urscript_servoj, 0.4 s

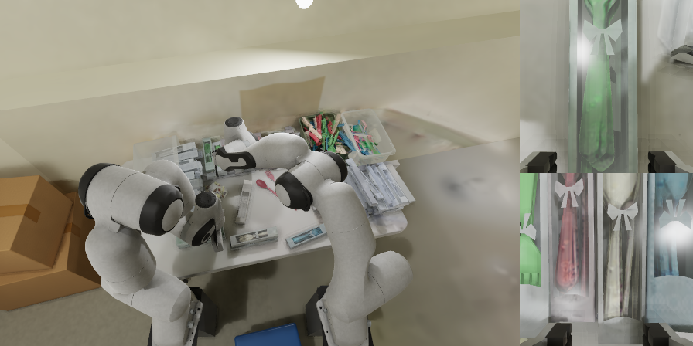R joints 28 50 7 -83 -4 134 68, 596 104 67, -2 5 -100, 21 -98 -5, 47. L joints -23 8 -1 -170 7 178 -87, 275 170 46, 0 0 -100, 98 20 0, 62. Camera -164 -18 1148, 55 1 -84, -1 -100 -2
servoj([0.4873, 0.8710, 0.1303, -1.4515, -0.0627, 2.3323, 1.1904]) # right
rq_move(102) # right
servoj([-0.3994, 0.1446, -0.0161, -2.9730, 0.1242, 3.1145, -1.5239]) # left
rq_move(53) # left

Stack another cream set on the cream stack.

servoj([0.5237, 0.7994, 0.0934, -1.6111, -0.0979, 2.4014, 1.2396]) # right
rq_move(52) # right
servoj([-0.3383, 0.0063, -0.1088, -2.9984, 0.0207, 3.0018, -1.4433]) # left
